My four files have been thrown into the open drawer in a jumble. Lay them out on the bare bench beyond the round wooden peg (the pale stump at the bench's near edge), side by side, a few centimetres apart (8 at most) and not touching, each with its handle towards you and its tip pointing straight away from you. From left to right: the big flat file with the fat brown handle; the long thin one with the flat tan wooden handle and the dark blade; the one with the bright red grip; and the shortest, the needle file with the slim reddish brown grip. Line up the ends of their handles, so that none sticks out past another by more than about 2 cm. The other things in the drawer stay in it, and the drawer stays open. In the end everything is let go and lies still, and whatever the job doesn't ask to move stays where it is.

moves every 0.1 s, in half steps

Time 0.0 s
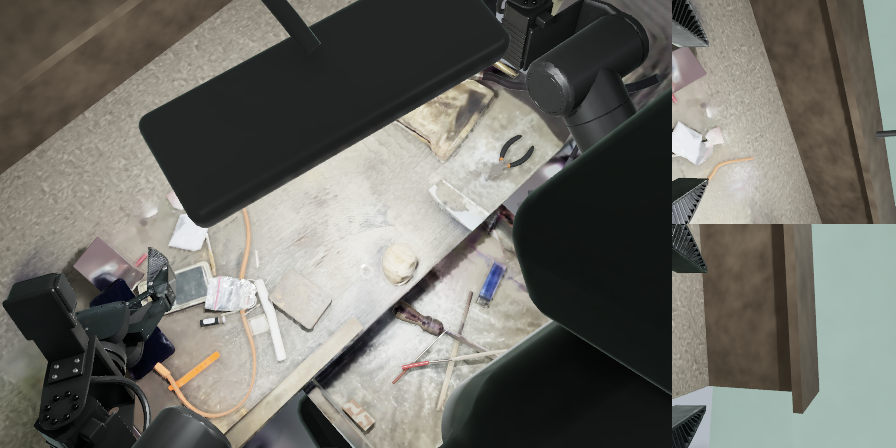C574 R521668406439528574578503563108e605661287 L430666289477557579596500528108e499656190

R502506487496498495460
R506514472493498490460
R508520451488496482460
R511528437485494477460e548490520
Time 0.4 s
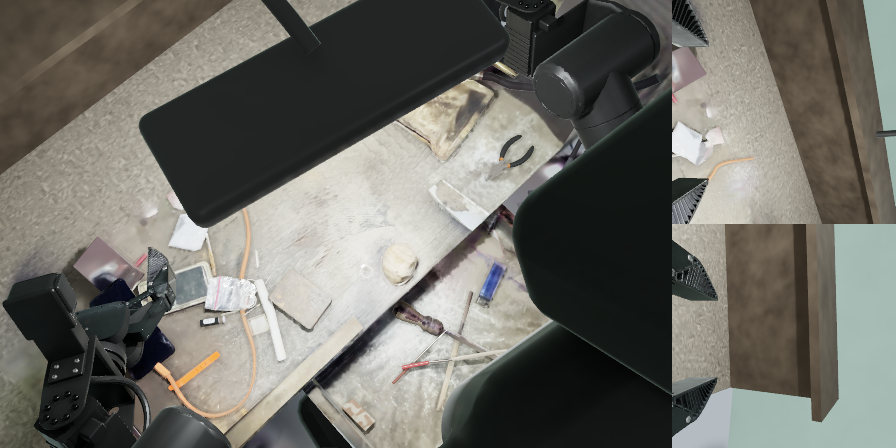C574 R522672399441539570577501564066e607661287 L430666289477557579596500528108e499656190

R507512460492494487460e548490525
R508516461493492485468
R511528444487492481482
R508524441487492481493
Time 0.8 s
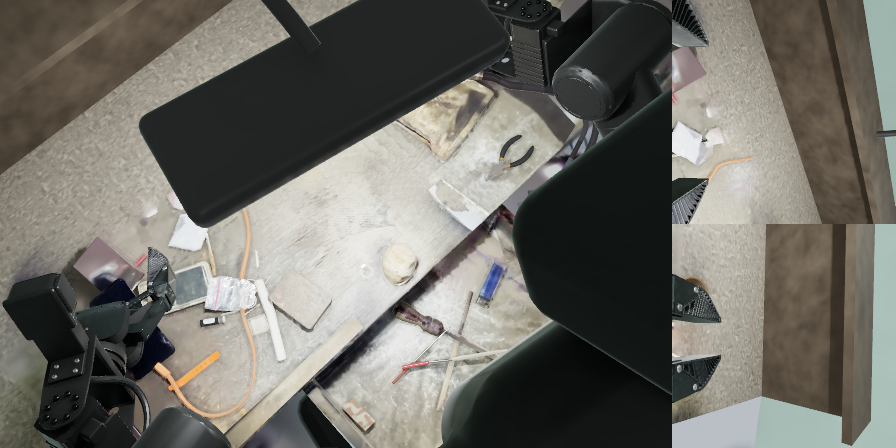C574 R524677389443552564573497568030e614659290 L430666289477557579596500528108e499656190

R510522445488492482500e521492515
R509524440488490482500e525492516
R514524443491488481500
R512526439493488483500
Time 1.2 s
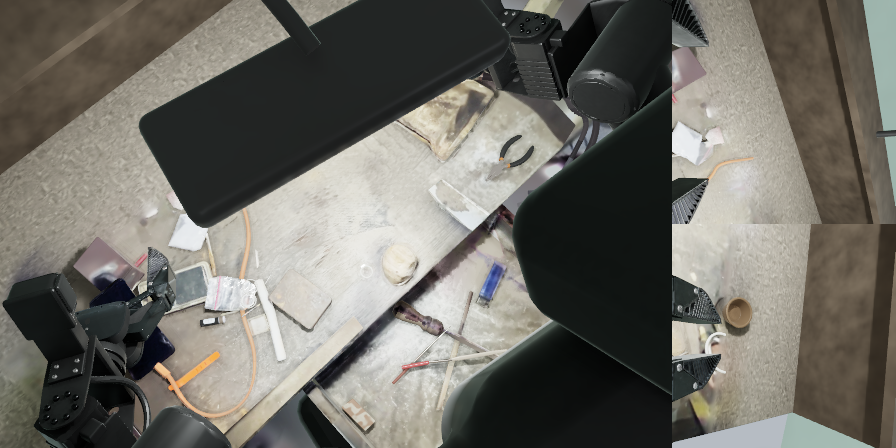C574 R526682377446564555567493574029e617658292 L430666289477557579596500528108e499656190

R514530436493488483500
R512534432491486481500
R509520460495490489500
R509518460497490490500e524492508
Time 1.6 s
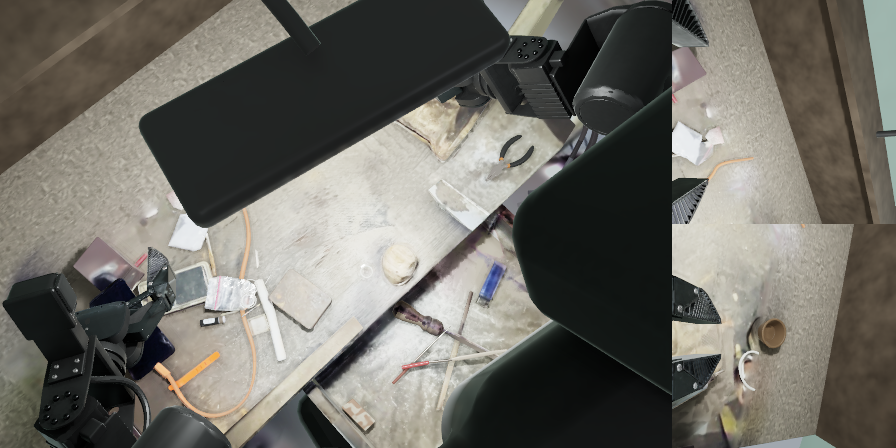C574 R528688366449572548560490579029e620657292 L430666289477557579596500528108e499656190

R515526445495488486500
R518534434495486484500
R509520457497492490500
R510520455496490492500
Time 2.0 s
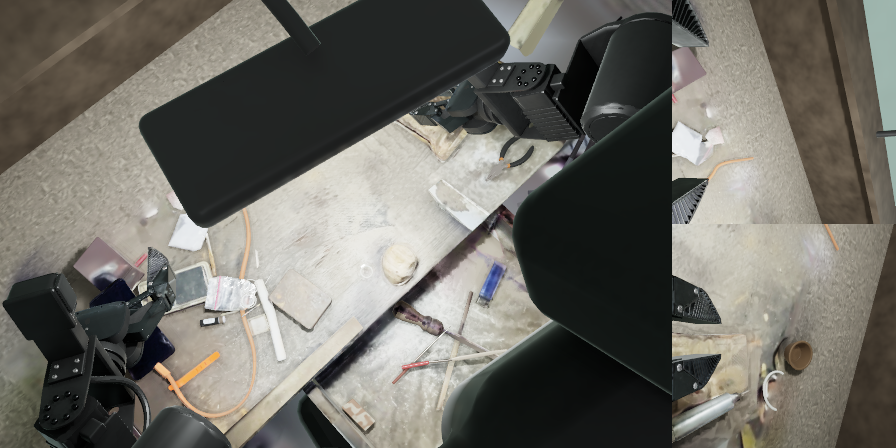C574 R531692356452577542553488584029e624656292 L430666289477557579596500528108e499656190

R514524443495488489500e525490503
R519530430495484484500
R514518461498490489500
R513516462499492492500
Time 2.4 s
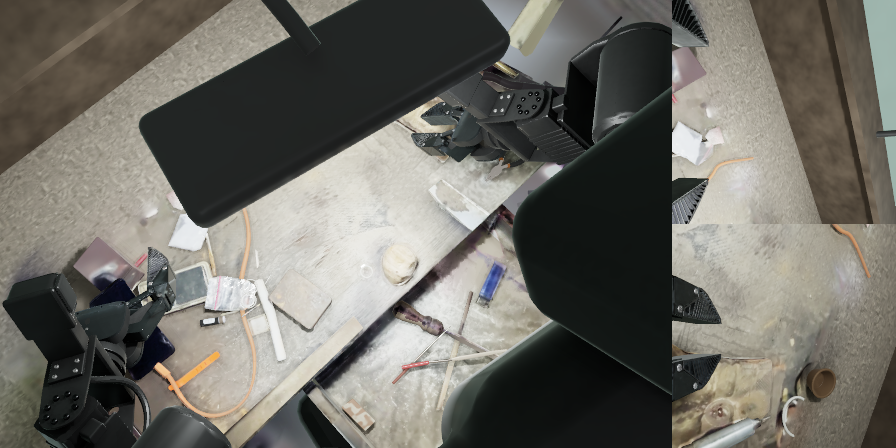C574 R534697345455582536545486588029e628654294 L430666289477557579596500528108e499656190

R515520445497488490500
R519526430495484486500
R513516458497492490500e517486525
R513516462497492490500
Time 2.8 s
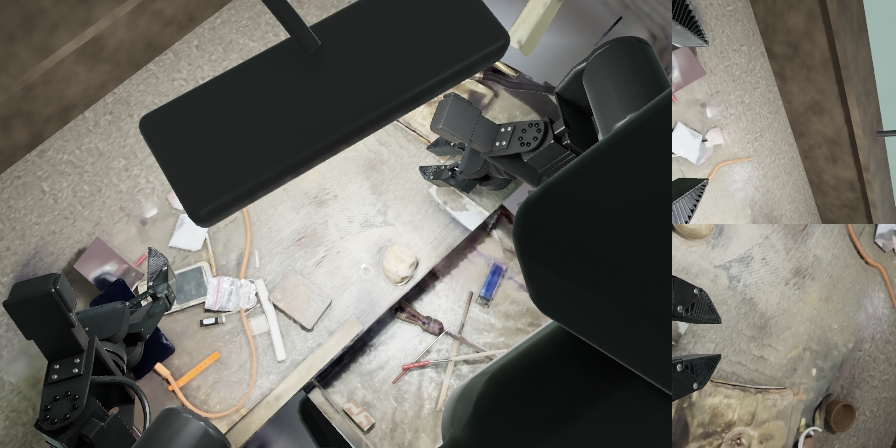C574 R536701334458586530537486592029e632651297 L430666289477557579596500528108e499656190

R515520449498488489500
R516524433495484486500
R512516457496490492500
R511516464499490492500
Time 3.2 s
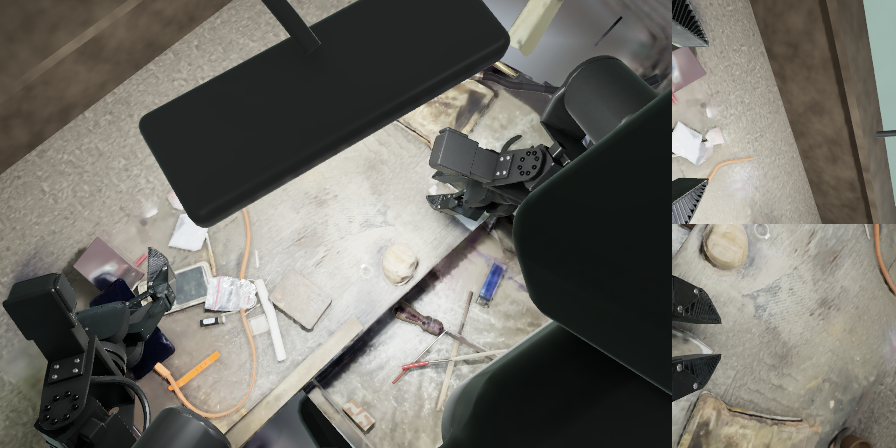C574 R539704323462589524528486595029e633650300 L430666289477557579596500528108e499656190

R514520446495488489500
R516524430492484487500
R511516461496490492500e502490528
R509516460496490492500
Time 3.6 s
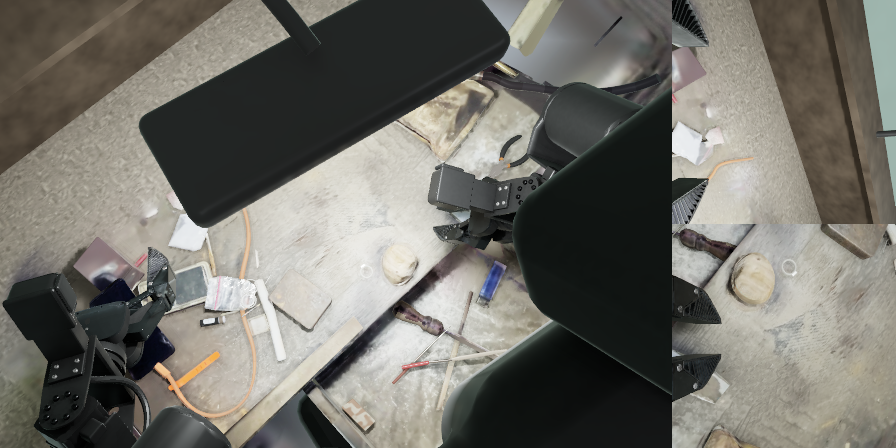C574 R542708312467593518520488597029e633649303 L430666289477557579596500528108e499656190

R515522449494488488500
R512526429489486487500e481504516
R507516460496490492500e490496527
R508518461497490490500
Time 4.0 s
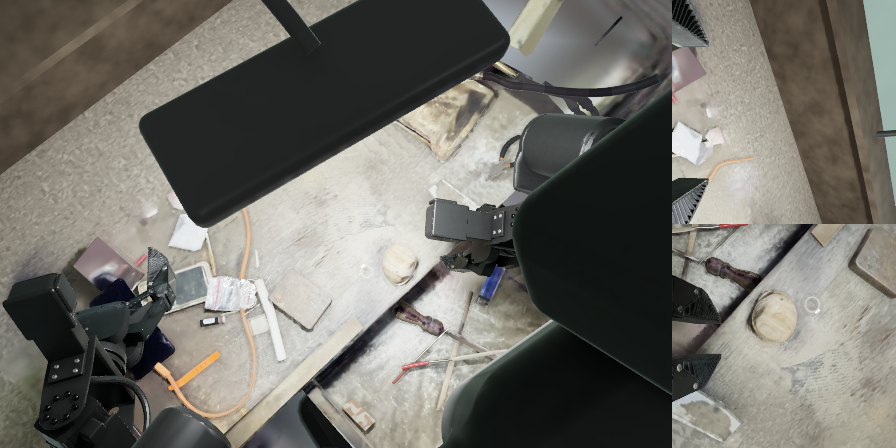C574 R544712302473596511511492599029e630649305 L430666289477557579596500528108e499656190

R510524448495488486500
R507530429491486486500e471508513
R503518458496492492500e485494531
R507520463499492492500
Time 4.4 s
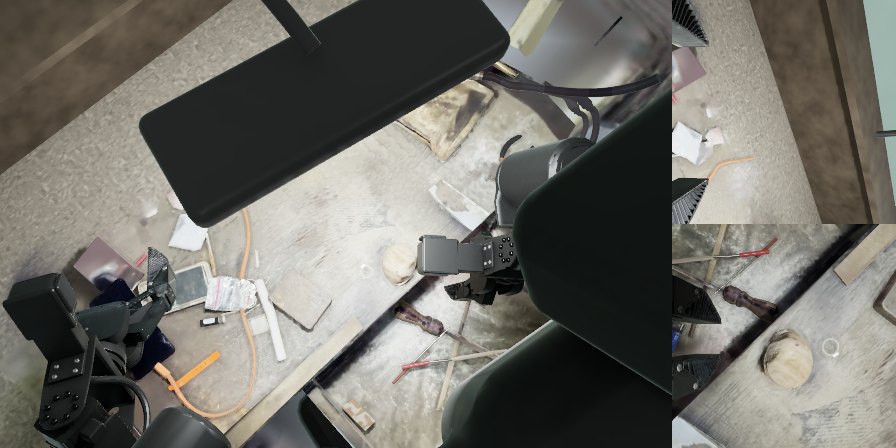C574 R546716291480598505504495600029e625651307 L430666289477557579596500528108e499656190

R508528451498490486500
R506534430495486484500e454512509
R502522457497490490500e470500525
R501522464500492490500
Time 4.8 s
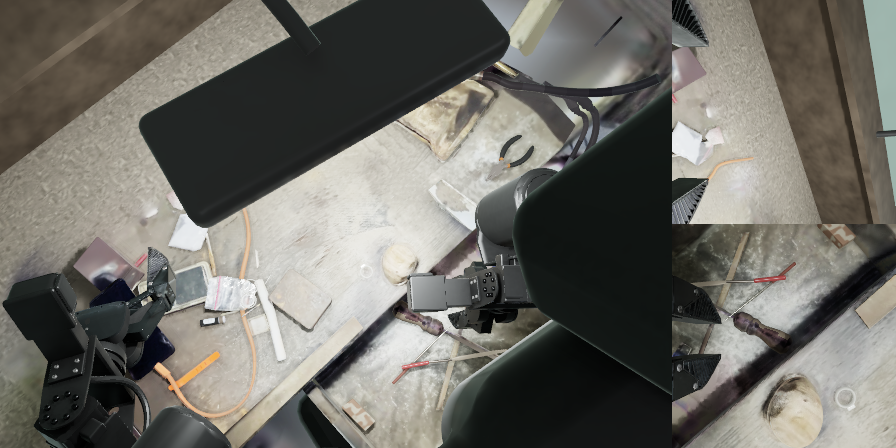C574 R547722281489599502497498600029e618653309 L430666289477557579596500528108e499656190

R504530451499492487500
R503532441498490486500e450510504
R504534444498490486500e440504521
R500534456502490487500
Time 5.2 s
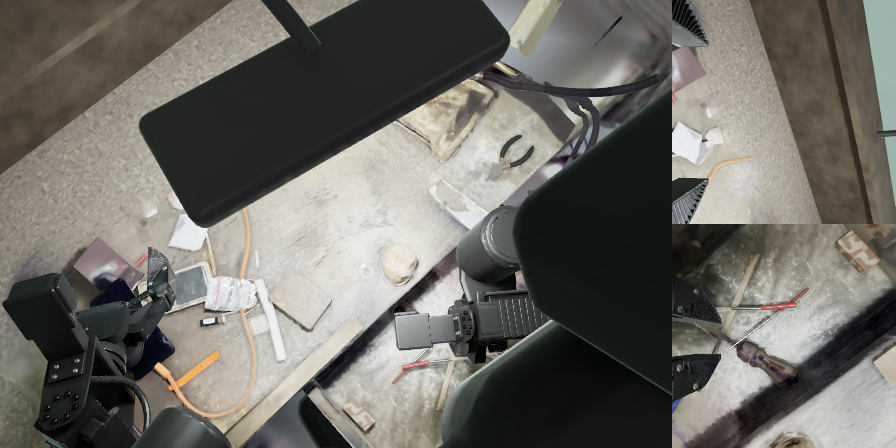C574 R548729269499600500491500600029e609655309 L430666289477557579596500528108e499656190

R500524466500492490500
R500522473500494493500
R499522477501496491500e459498512
R500520476500496493500e456494520
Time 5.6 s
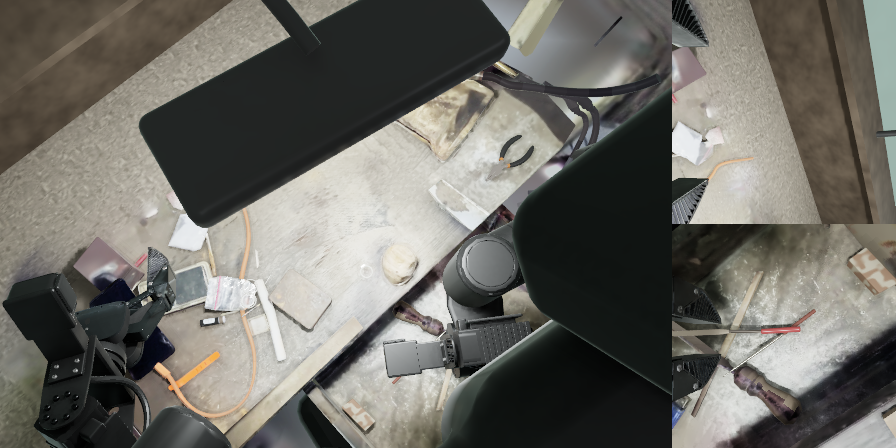C574 R548733263505600500488501599029e601655309 L430666289477557579596500528108e499656190

R497514490502496497500
R499514494
R499512492501498498500e474492516
R501512491e469490519
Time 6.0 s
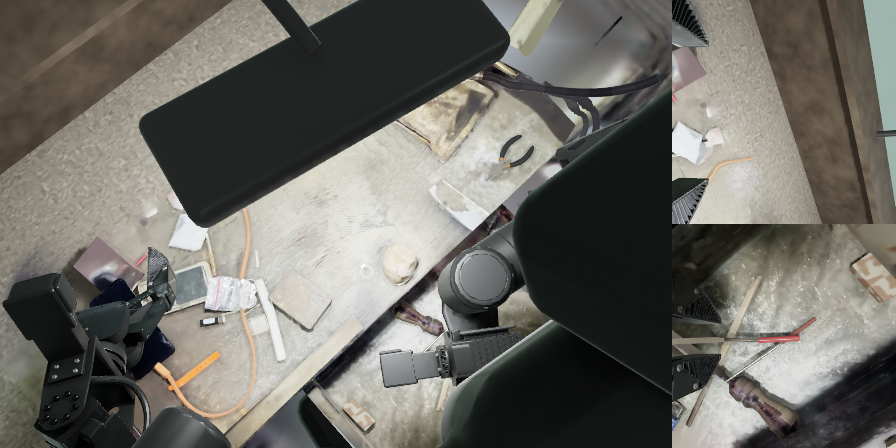C574 R548736260507600500487501599029e597655311 L430666289477557579596500528108e499656190

R498512499502496497500
R500514497
R497510493
R500506497e485494511
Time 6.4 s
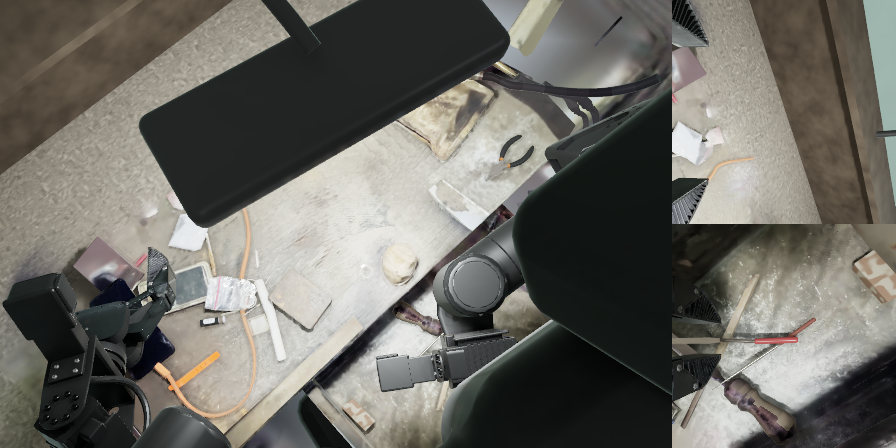C574 R548738260508600501486500599029e594654312 L430666289477557579596500528108e499656190

Re486494512
R498500506
hold
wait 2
R500518497500500500494
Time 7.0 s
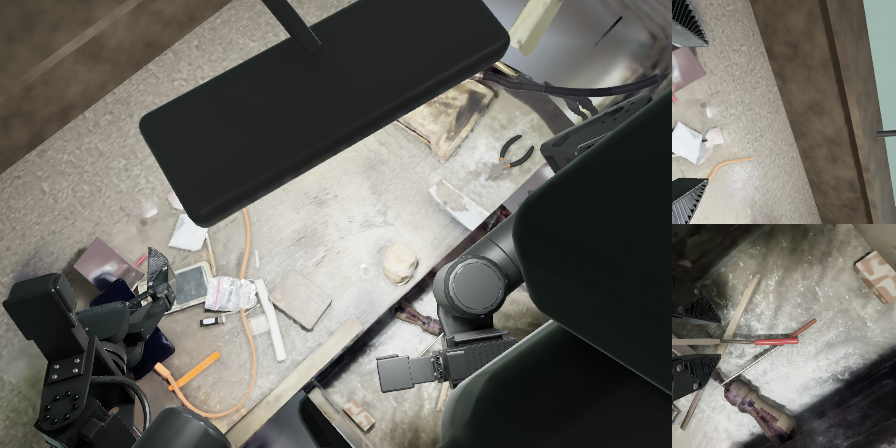C574 R548739260508600501485500599028e592653313 L430666289477557579596500528108e499656190

R500532497500500500494
R504534498501500498495
R505528496
R505524496
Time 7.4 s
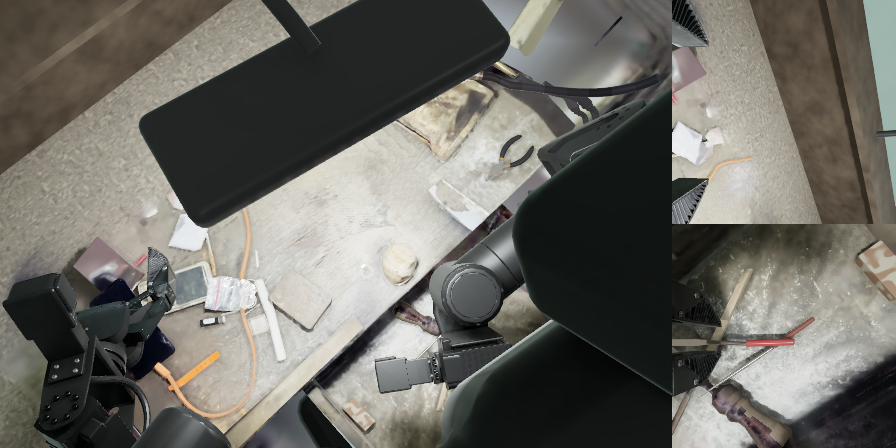C574 R548745260508600501485500599023e591654312 L430666289477557579596500528108e499656190

R504518498
R502516497e492498501
R502516497e492498501
R500516503
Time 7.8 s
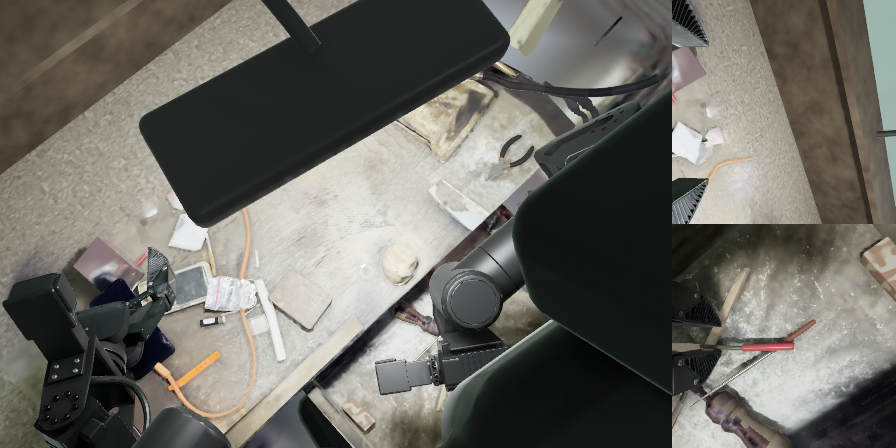C574 R549748259509600501485500599023e590654312 L430666289477557579596500528108e499656190

R500516503
R500510500
hold
hold
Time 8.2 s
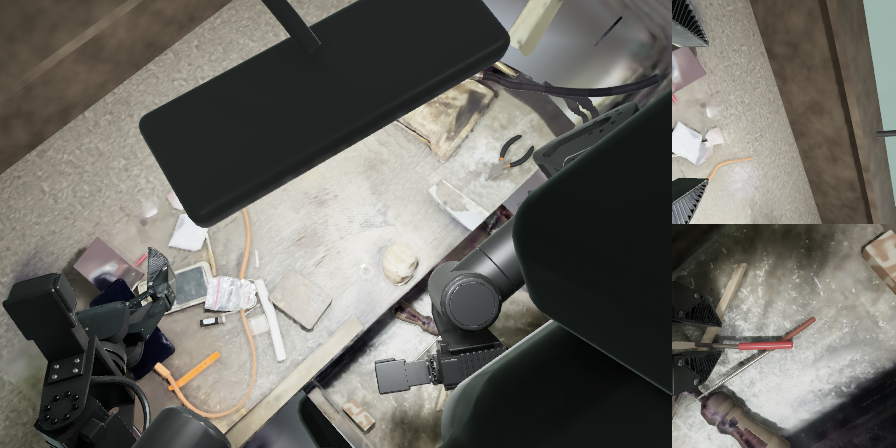C574 R549750259509600501485500599023e590654312 L430666289477557579596500528108e499656190

hold
hold
R501500498500500500477
R501500498500500500477
R501500498500500500486
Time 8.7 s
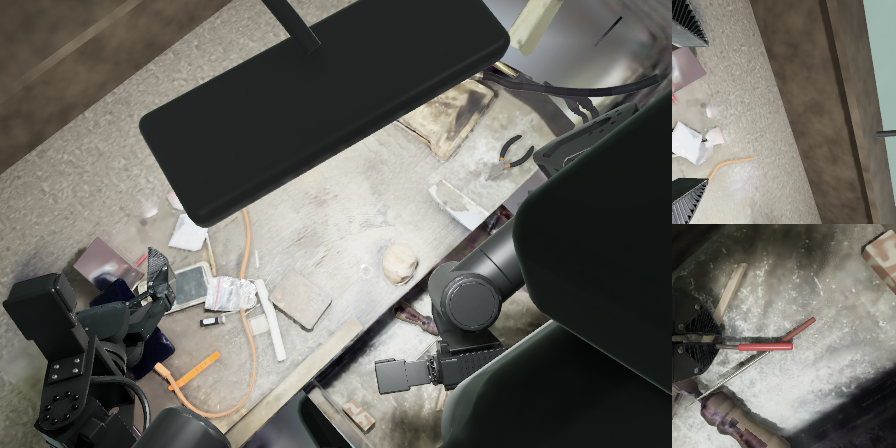C574 R549750259509600501485500599007e590654312 L430666289477557579596500528108e499656190

R500500500500500500494
R500500500500500500494
R500500500500500500494
R500470500
R500440500
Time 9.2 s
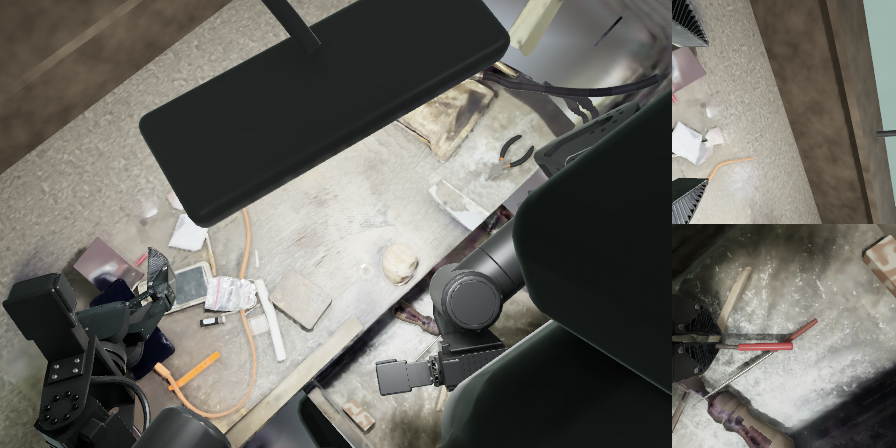C574 R549746259509600502485500599007e590654312 L430666289477557579596500528108e499656190

R497456500
R496488505
R500500507
R499500504
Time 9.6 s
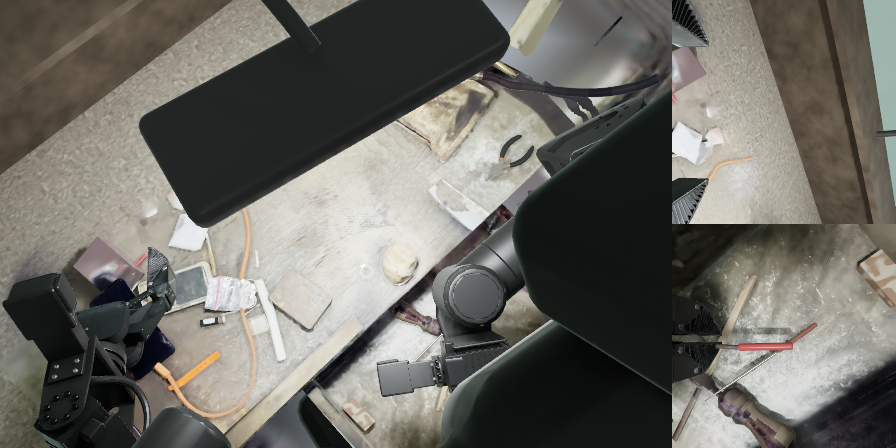C574 R549742259509600501485500599007e591654313 L430666289477557579596500528108e499656190

R499500504
R499500504
hold
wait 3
R498484506499496502494
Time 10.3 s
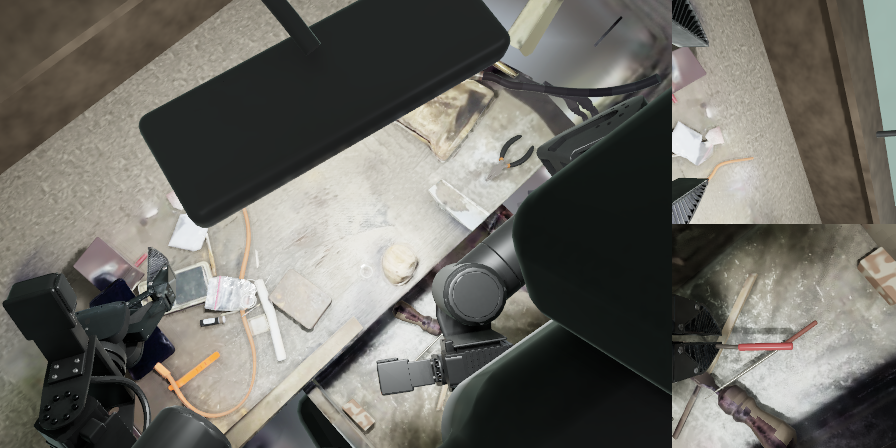C574 R549742259509600501485500599007e591653314 L430666289477557579596500528108e499656190

R496468512498492503494
R491454530494482508494
R488446543491474513494
R483442557492470514494
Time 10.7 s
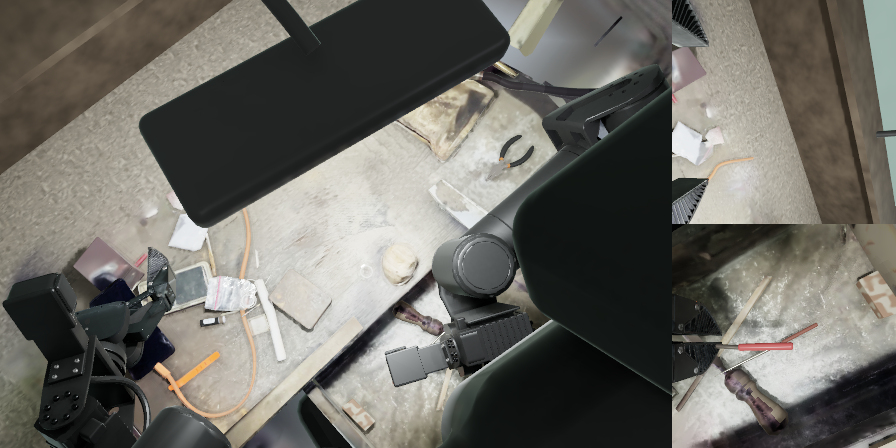C574 R548732265503600496470505595007e592648322 L430666289477557579596500528108e499656190

R483442562494466515494e495440578
R479446564495464516494e492434576
R479450566498464516494
R477454562499464514494
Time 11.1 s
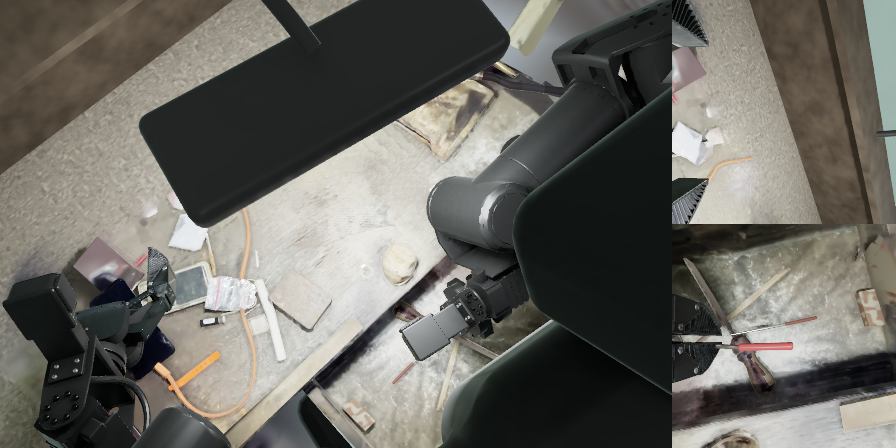C574 R545722276494599491446505584007e592636336 L430666289477557579596500528108e499656190

R475456561501464513494e490422562
R474460560502464511494e480406565
R473466564505462511494
R475472561505460511494
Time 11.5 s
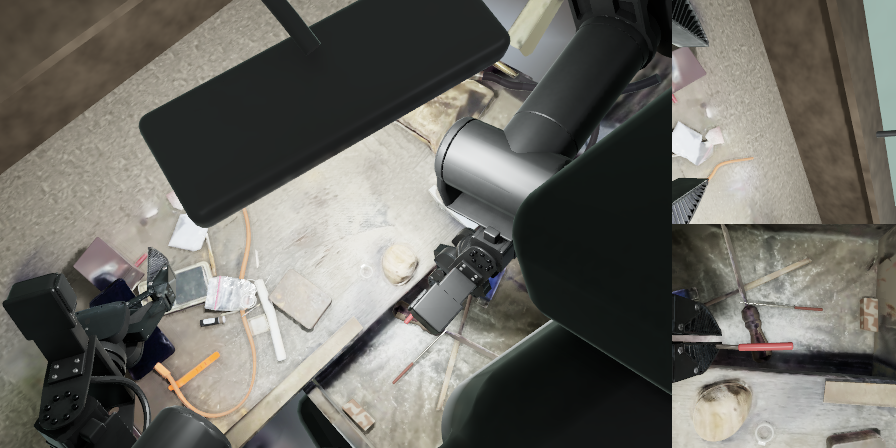C574 R539715287489599488425500566007e589619347 L430666289477557579596500528108e499656190

R477474560506460509494
R480480562508462506494
R476484564508462506494
R477488562506460505494
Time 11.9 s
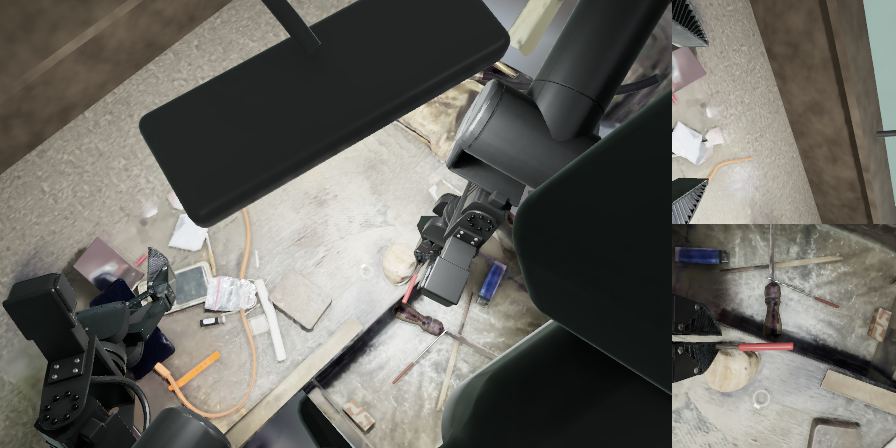C574 R533711297487598487410493542007e586600353 L430666289477557579596500528108e499656190

R479492564508462503494
R476496567510462503494
R473498564509462501494
R473500562509462501494
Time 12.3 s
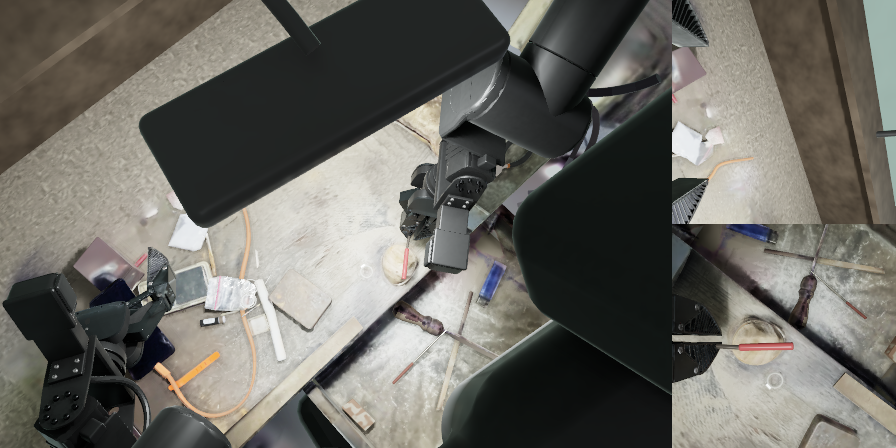C574 R528710308488599488402490514007e582585354 L430666289477557579596500528108e499656190

R473502562509462501494
R475506558508462499494
R472510559510464497494
R469514557510464497494
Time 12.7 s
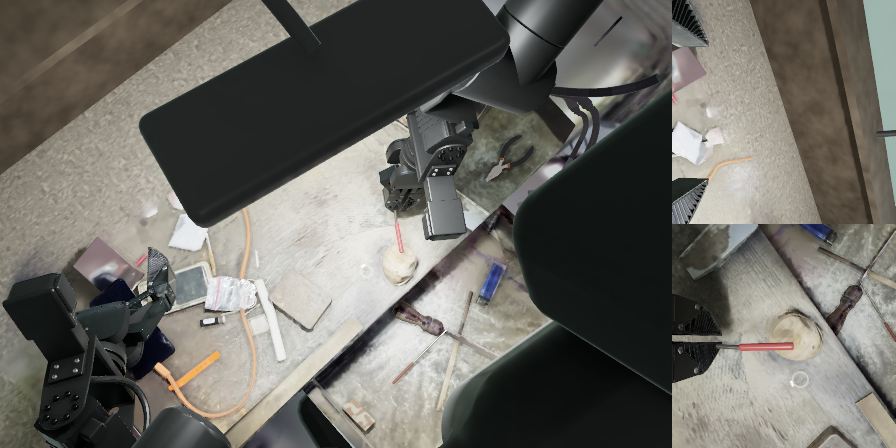C574 R522711319491599490402490486007e576580352 L430666289477557579596500528108e499656190

R469518554508462496494e471512492
R469526554509462494494e471526492
R468532544507466493494
R479522522504480495494
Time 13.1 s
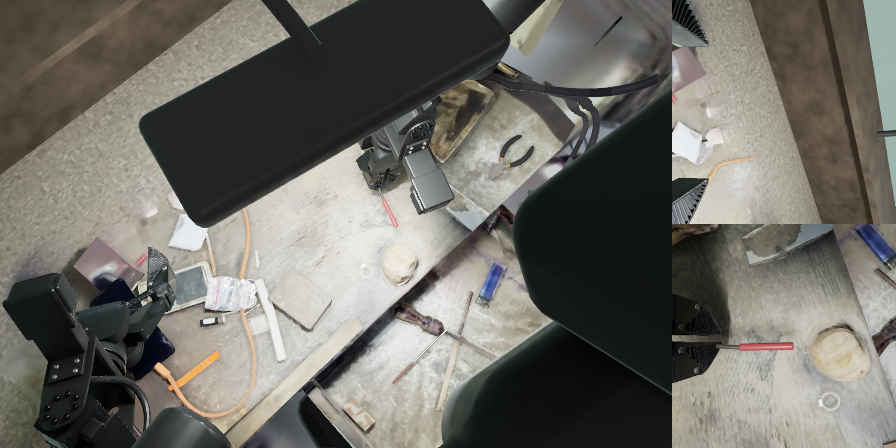C574 R516715329497600494408495461007e570583350 L430666289477557579596500528108e499656190

R484522518504486495494e488532496
R490526517504484495494e494540498
R486526512501486498494
R489522509500488497494
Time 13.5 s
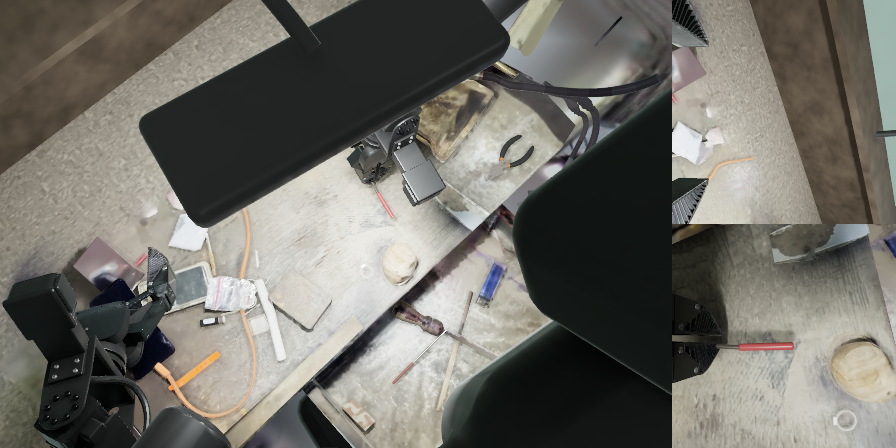C574 R513719333500600496413499451007e568589349 L430666289477557579596500528108e499656190

R492520504500492497494
R496518502e510534503
R500518500501498498494e518538506
R500518497498498499494
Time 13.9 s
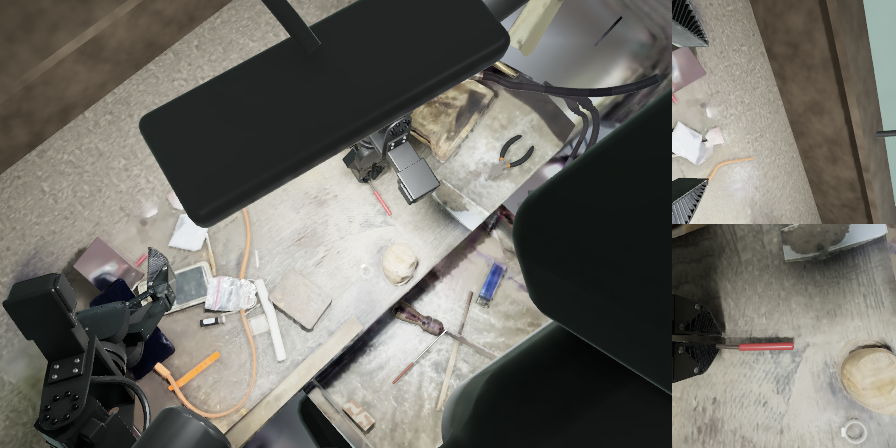C574 R513723334502600498414500448007e568594349 L430666289477557579596500528108e499656190

R498516496
R497516500
R498510499e507520500
R500506497e509516501
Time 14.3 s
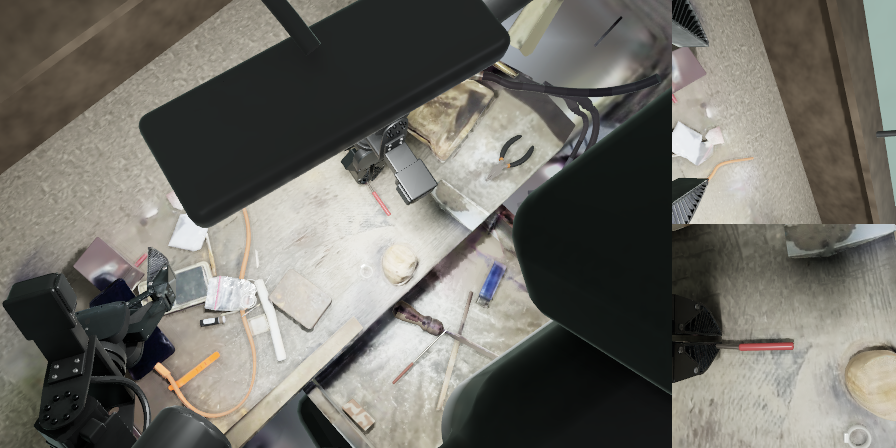C574 R512725334502600498415500447007e568596348 L430666289477557579596500528108e499656190

R499502494
R501502496
hold
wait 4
R500500500500498500516
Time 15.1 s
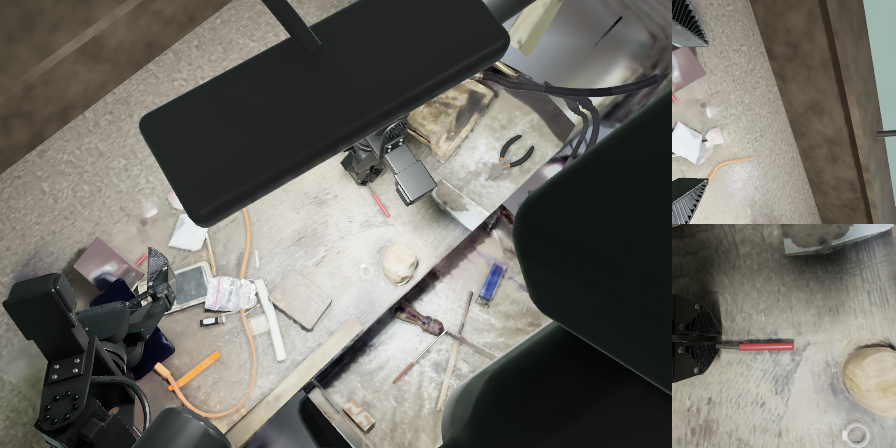C574 R512725334502600497415500447007e568597348 L430666289477557579596500528108e499656190

R500500500500498500516
R501484498500502500513
R501470491499504502505e528494513
R504460474496514505500e548494520
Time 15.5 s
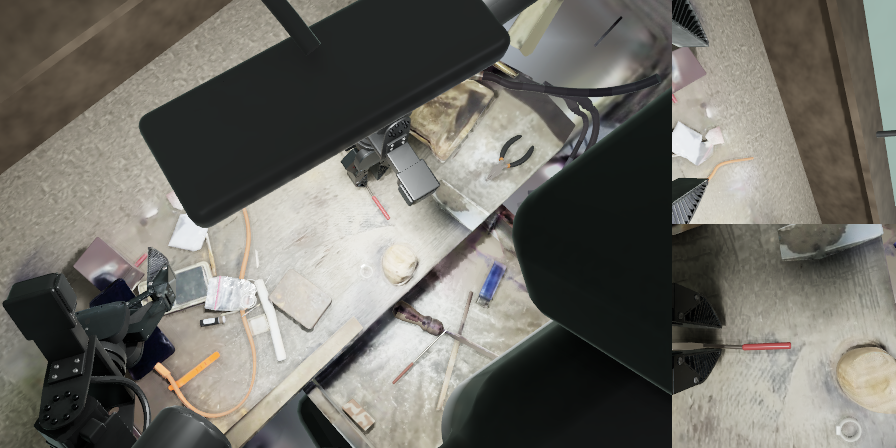C574 R513721333501600497413500450021e572596350 L430666289477557579596500528108e499656190

R508460451491526506500
R515468432486530505500
R513474431488532506500
R511486454493518503500
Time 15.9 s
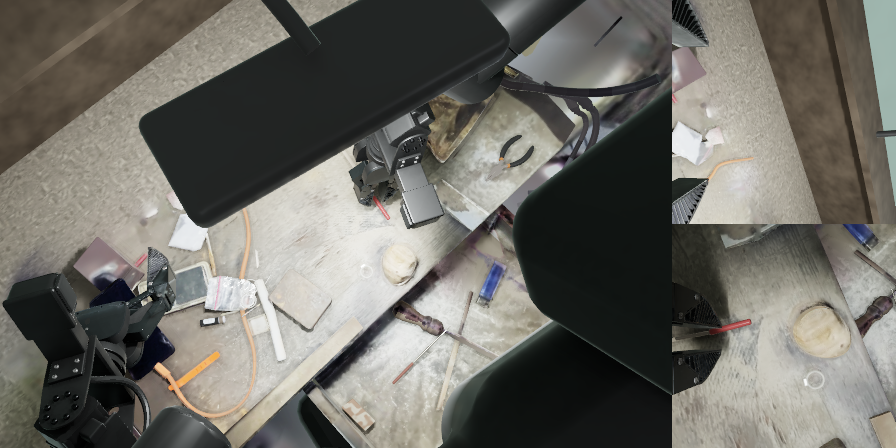C574 R515716321497599490405494469021e581596353 L430666289477557579596500528108e499656190

R512488449492518501500
R512484442489528502500
R512490449489520502500
R512492449490520503500
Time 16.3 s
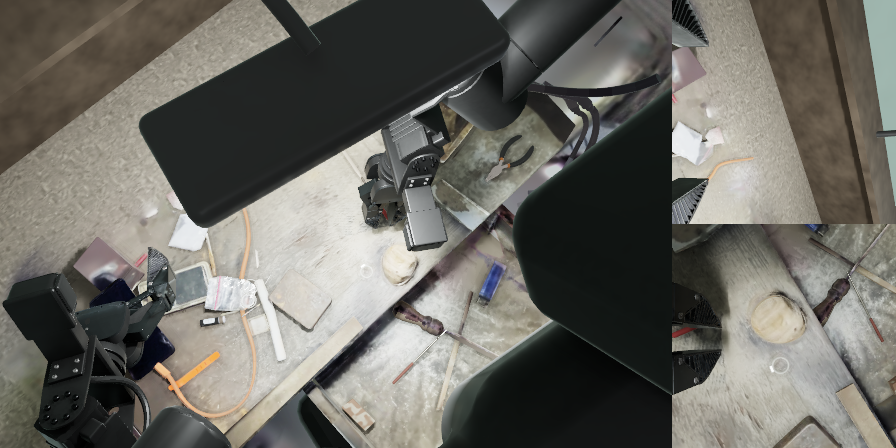C574 R517713312493599485401491485021e585599353 L430666289477557579596500528108e499656190

R513488441489528502500
R514490443490518500500
R513492445492518501500e521532495
R516492437490526500500e525544493
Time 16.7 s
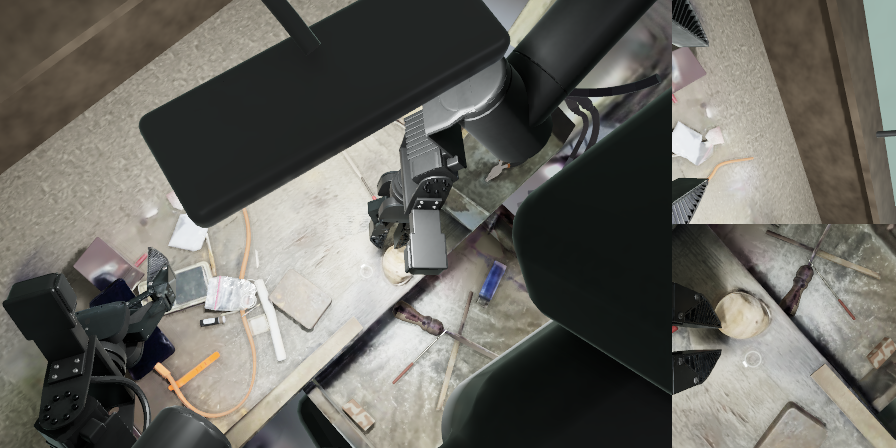C574 R520711301490598480401490503021e589604353 L430666289477557579596500528108e499656190

R517494438488520499500
R515498442490520500500
R517502436490528500500
R519504437490520500500
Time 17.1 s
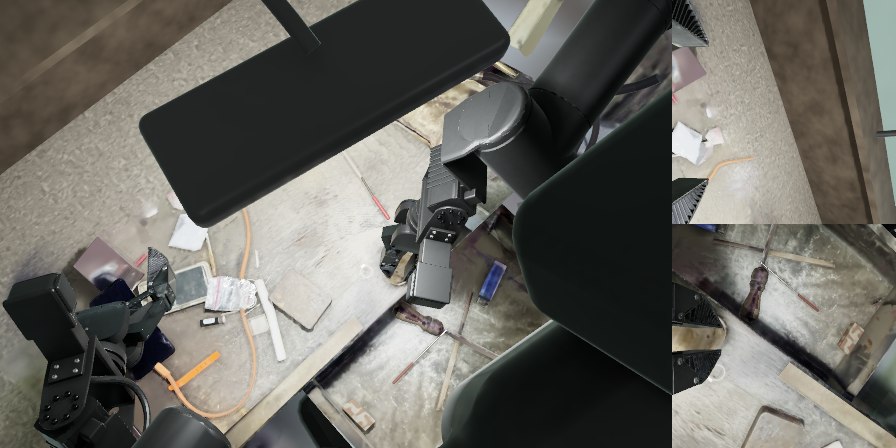C574 R523711289486596476403491521021e592613350 L430666289477557579596500528108e499656190

R516514440490520500500
R519524440490526497500
R522524439490520497500
R515532442491520499500
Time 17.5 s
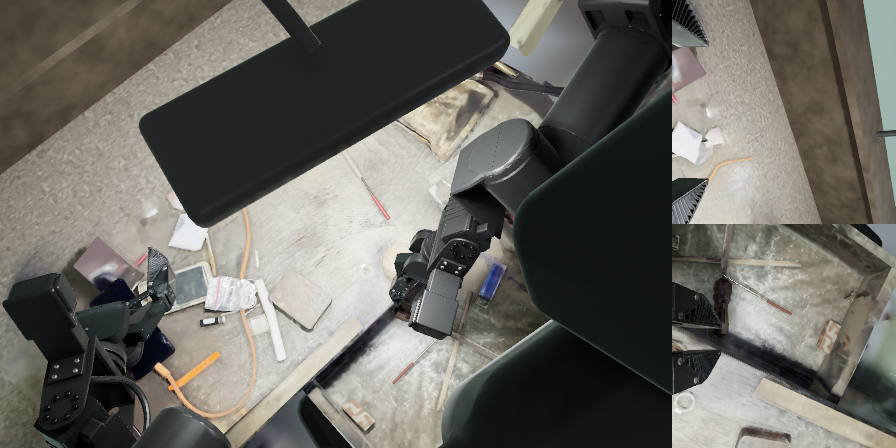C574 R526716279482595474407493537021e595624345 L430666289477557579596500528108e499656190

R514542443492524497500
R519548440491522496500
R517550443494522495500
R514554446495524494500
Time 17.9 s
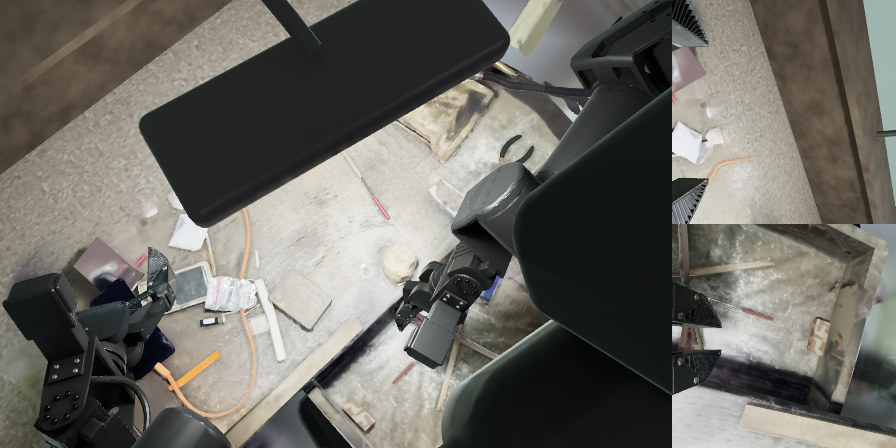C574 R529726270480594473415497552021e598637335 L430666289477557579596500528108e499656190

R511548447494522495500
R512550452498520496500
R510548455501520496500
R508534461498514496500
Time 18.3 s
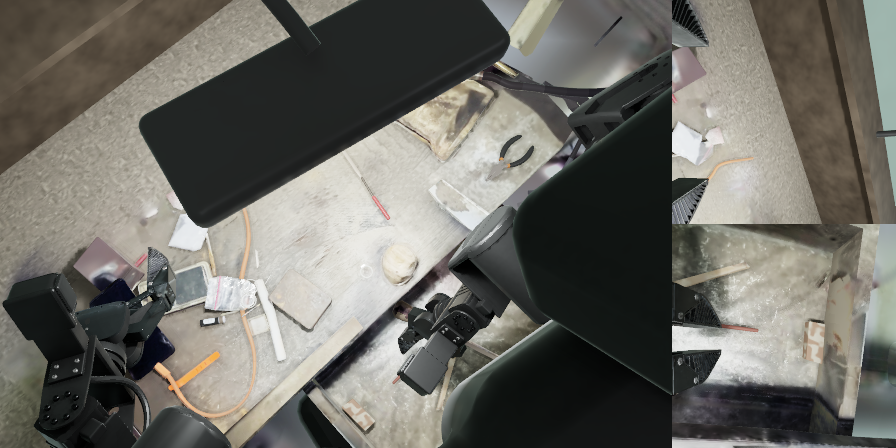C574 R531735261479595475423499564021e601647324 L430666289477557579596500528108e499656190

R504528471497512498500
R501528481501510498500
R504526478501508498500
R501518481500506500500
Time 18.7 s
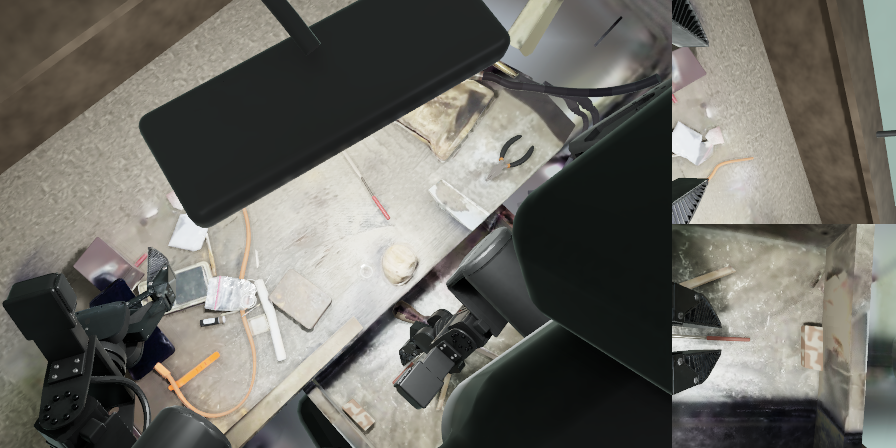C574 R531741257479595477427500569021e602651317 L430666289477557579596500528108e499656190

R500516490500506500500
R497514493
R497514493
R497514493500502500500
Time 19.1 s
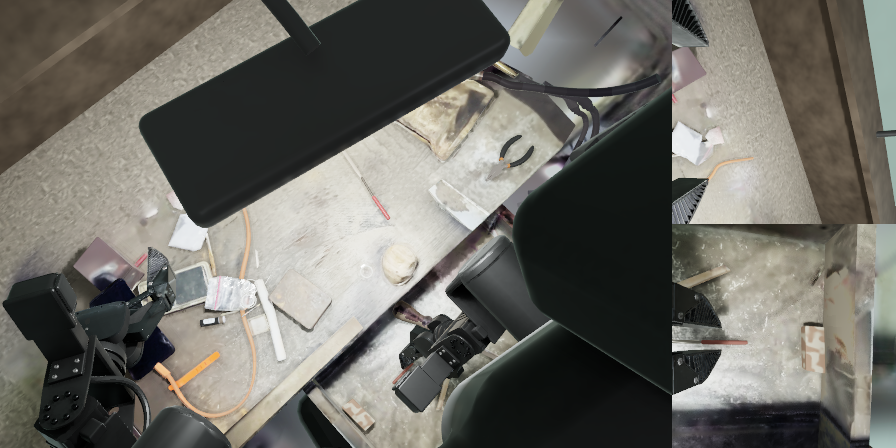C574 R531744256478595478429500570021e603653315 L430666289477557579596500528108e499656190

R499514494
R499510494500504500500
R497506498
R498502496
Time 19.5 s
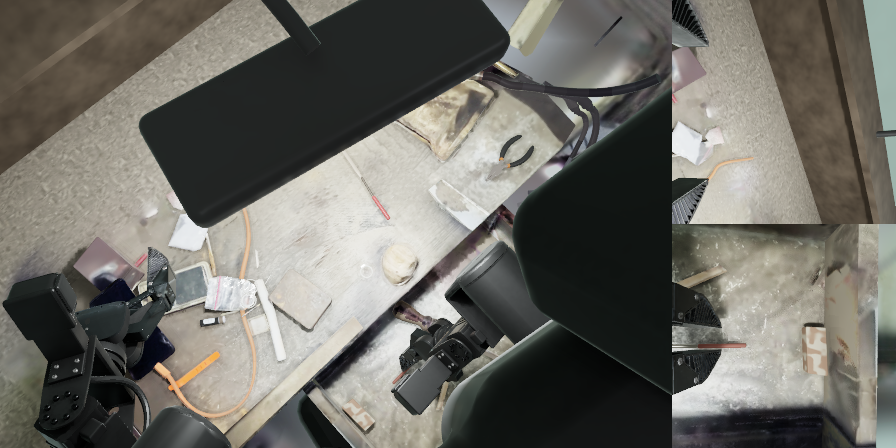C574 R532745255478595478430501572021e603654313 L430666289477557579596500528108e499656190

hold
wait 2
R497508500
R500516500
R501518498
